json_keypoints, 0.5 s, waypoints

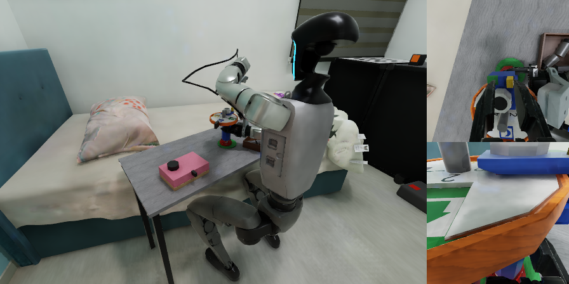R 358 -28 183, 89 45 -5, 45 -89 0, 40. L 355 -66 298, 32 -29 -90, -91 -36 -21, 23. Camera -272 501 563, 70 -51 -49, -59 -81 0
{"right": {"points": [251.0, -82.6, 188.2, 344.4, -1.7, 182.7, 371.5, -55.2, 182.5]}, "left": {"points": [316.8, -30.8, 406.6, 335.4, -73.4, 293.9, 374.3, -58.2, 302.6]}}

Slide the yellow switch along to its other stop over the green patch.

{"right": {"points": [251.0, -82.5, 188.2, 353.3, -19.3, 182.6, 362.4, -37.1, 182.6]}, "left": {"points": [308.9, -33.7, 395.6, 335.0, -81.2, 286.5, 372.7, -67.2, 297.4]}}
